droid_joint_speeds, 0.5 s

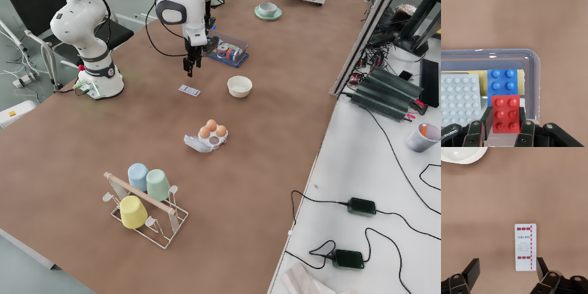R joints 14 -4 16 -152 1 147 28, 354 -315 101, -1 -2 -100, 3 -100 2, 76. L joints -27 22 -40 -127 23 141 9, 210 27 86, 0 1 -100, -100 4 0, 37. Camera 884 -1138 848, -24 54 -81, 89 46 4

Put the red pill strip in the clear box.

[-0.04, 0.13, -0.01, -0.05, -0.06, 0.17, 0.00, 0.13, 0.00, 0.00, 0.00, 0.00, 0.00, 0.00, 0.00, 1.00]
